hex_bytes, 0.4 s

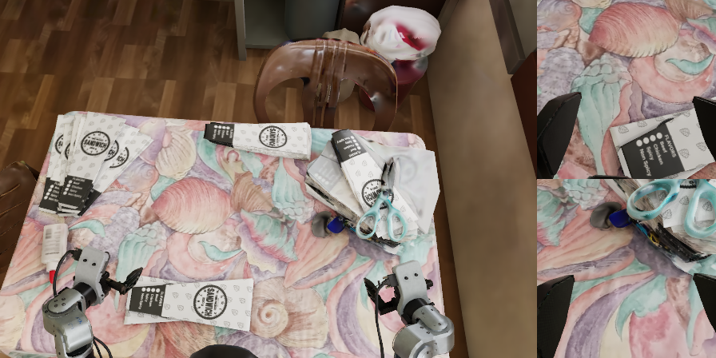R 255 893 213, -25 63 73, 95 4 30, 82. L -304 904 241, 37 60 71, 91 -7 -41, 82. Camera 1061, 1 90 44, 100 -1 0

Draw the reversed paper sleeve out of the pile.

7C75F78AE9316F265100073B7D57FA6DF6CE99D000
